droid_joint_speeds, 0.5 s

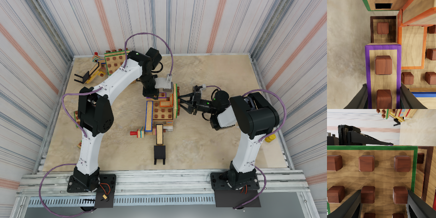R joints 13 112 33 79 -63 87, 336 -81 129, 26 96 -1, 3 -1 -100, 45. L joints -32 127 119 -74 13 58, 375 29 121, 1 -25 -97, -100 1 -1, 31. Camera -113 -6 845, 49 0 -87, -2 -100 -1

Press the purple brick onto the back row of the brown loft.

[0.00, 0.00, 0.00, 0.00, 0.00, 0.00, 1.00, -0.02, 0.12, -0.09, 0.07, -0.02, 0.00, 1.00]
